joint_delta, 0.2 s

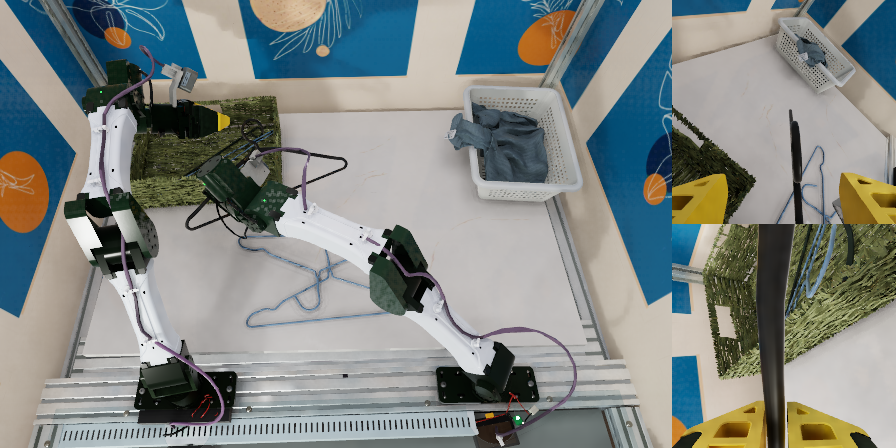R joints 60 142 138 -32 20 85, 382 240 195, 67 49 -56, -25 -57 -79, 7. L joints 9 125 126 -69 68 30, 484 231 289, 30 -89 -34, -70 -45 55, 53. Camera -167 -5 971, 50 0 -87, -2 -100 -1

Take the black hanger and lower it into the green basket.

R500491492497500503493 L501510505497496504501
